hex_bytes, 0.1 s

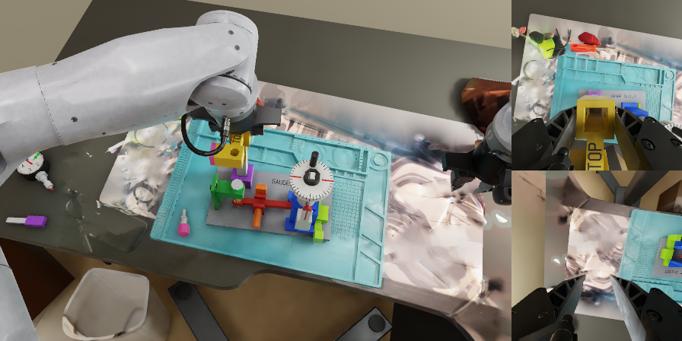R 360 621 302, 0 100 2, -100 0 10, 37. L -27 604 399, 3 97 25, 99 -1 -10, 37. Camera 790, 0 88 48, 100 0 0

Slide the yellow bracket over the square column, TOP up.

8008008008008008008B37FA802825800800800FFF
